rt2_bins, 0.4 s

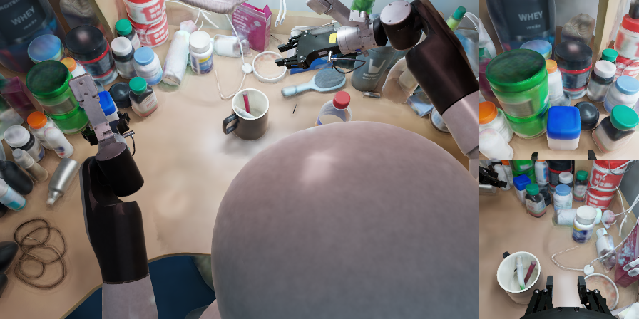R 598 -173 182, 37 77 -53, 90 -43 0, 33. L 565 257 116, 79 18 -59, 22 -98 0, 67. Camera 22 83 968, 40 -11 -91, -25 -97 0

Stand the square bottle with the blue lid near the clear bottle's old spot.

0 128 128 128 128 128 128 128 153 132 118 128 128 118 7
